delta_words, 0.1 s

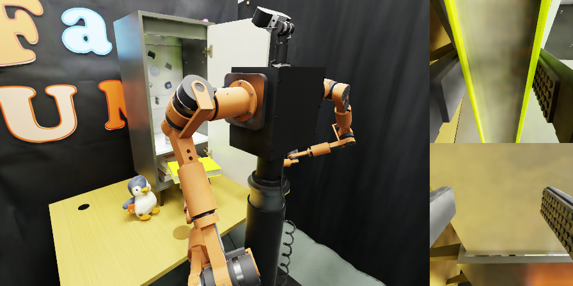R 161 536 1065, -97 -1 -24, 1 -100 0, 65. L -111 502 918, -7 4 100, 1 -100 4, 39. Camera 739, 0 34 94, 100 0 0

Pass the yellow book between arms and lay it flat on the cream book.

R right 1 down 2 tipaway 0 open 2 L left 26 up 15 away 56 tipaway 1 ccw 7 close 39
